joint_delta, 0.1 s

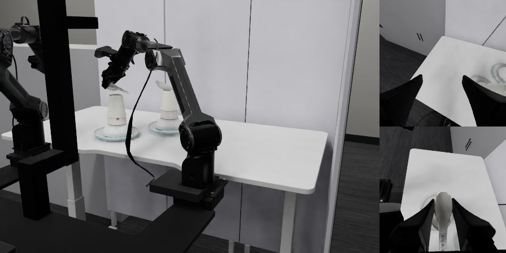R joints 55 133 -133 17 58 -42, 303 217 211, 13 65 -75, 99 -3 15, 36. L joints 24 42 -37 0 39 0, 222 401 260, 70 32 -63, 40 -92 -2, 84. Camera -818 -645 426, 88 40 -27, 42 -91 1

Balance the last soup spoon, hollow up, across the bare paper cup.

R502502499508499496490 L500500500500500500501
